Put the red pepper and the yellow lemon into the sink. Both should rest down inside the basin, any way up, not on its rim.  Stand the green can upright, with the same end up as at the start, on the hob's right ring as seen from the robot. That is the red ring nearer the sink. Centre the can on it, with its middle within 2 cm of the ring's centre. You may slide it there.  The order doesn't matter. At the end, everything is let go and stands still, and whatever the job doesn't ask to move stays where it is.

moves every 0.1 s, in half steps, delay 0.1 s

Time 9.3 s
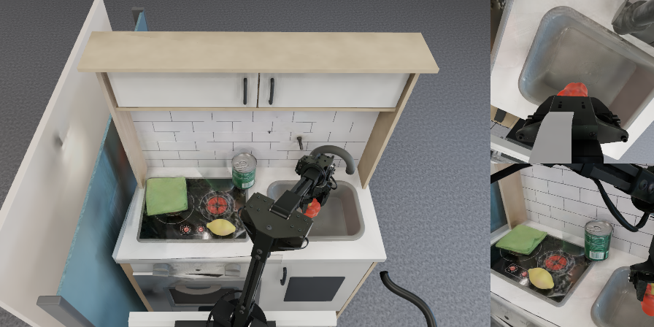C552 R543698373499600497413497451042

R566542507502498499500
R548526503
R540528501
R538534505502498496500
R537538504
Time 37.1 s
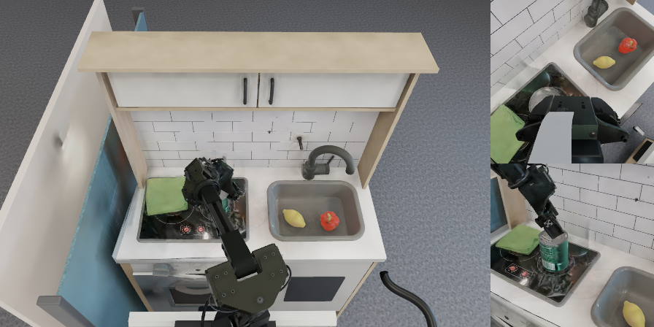C552 R494676371533587536426500568051

hold
hold
hold
hold
hold
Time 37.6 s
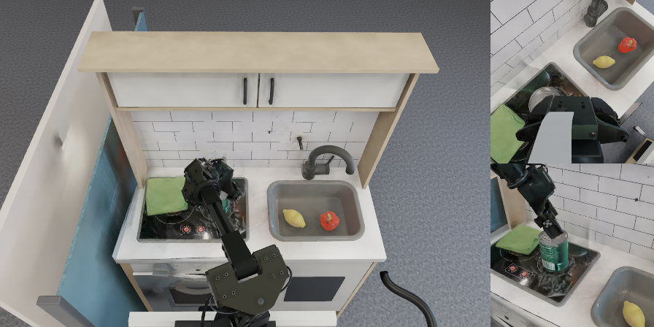C552 R494676371533587536426500568051

hold
hold
hold
hold
hold
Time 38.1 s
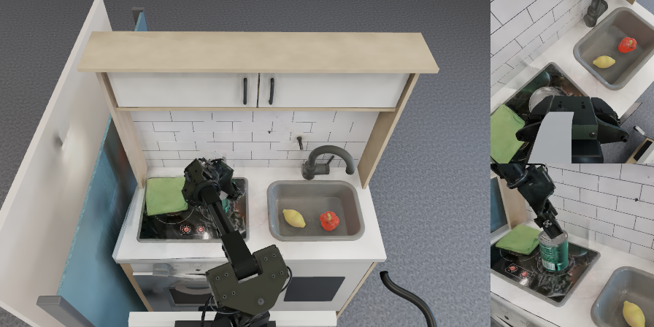C552 R494676371533587536426500568051

hold
hold
hold
hold
hold
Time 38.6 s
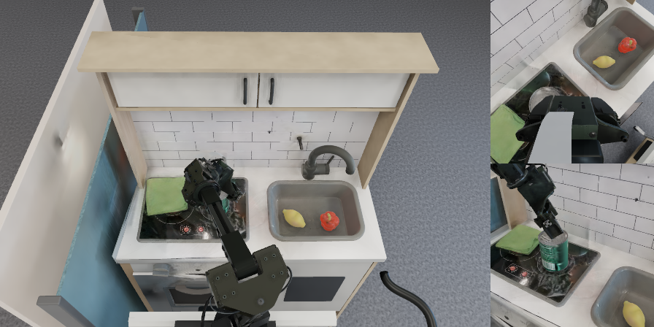C552 R494676371533587536426500568051

done
